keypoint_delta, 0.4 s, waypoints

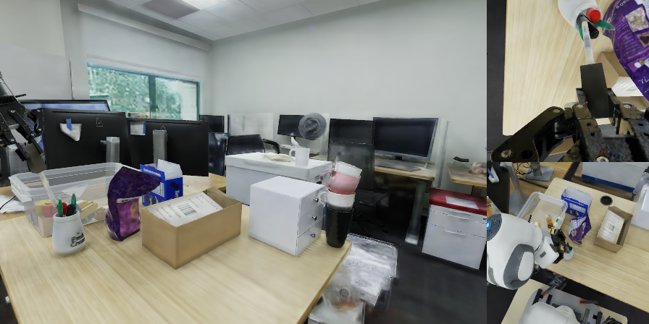R -469 93 517, 50 87 3, 38 -25 89, 25. Camera 360, 1 19 98, 100 -3 0

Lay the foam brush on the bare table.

R552442417456514542439528497
